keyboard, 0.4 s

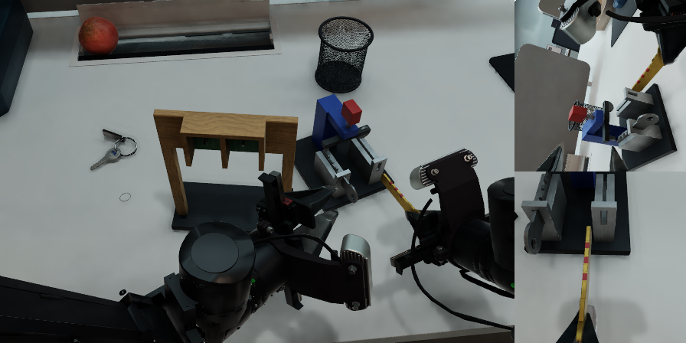R 207 550 339, -34 61 72, 91 0 42, 3. L 77 460 300, 67 15 73, 16 92 -34, 31. Camera 611, 0 80 60, 100 0 0

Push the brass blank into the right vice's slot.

R> d5 f9 w5 i2 e1 j1 x3
